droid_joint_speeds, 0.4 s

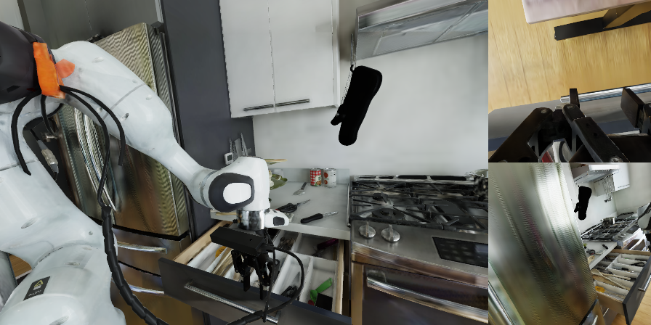R joints -39 -19 6 -159 -6 133 -20, 270 -202 14, -18 -2 -98, 18 98 -5, 44. Camera -130 -414 431, 87 46 -17, 45 -89 -9

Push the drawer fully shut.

[0.04, 0.26, -0.06, -0.11, -0.07, 0.35, -0.08, 0.50]
